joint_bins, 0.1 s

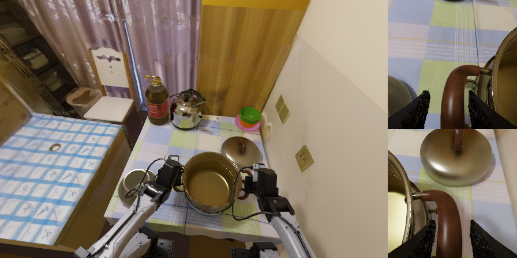R joints 7 53 38 -27 5 4, 293 -207 155, 74 1 -67, 1 -100 1, 41. L joints -21 55 40 -29 -16 -15, 289 168 161, 75 1 -66, 1 -100 0, 46. Camera -99 53 870, 69 4 -72, 9 -100 3

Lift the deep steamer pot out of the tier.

129 128 127 129 127 128 0 128 128 128 128 129 129 4
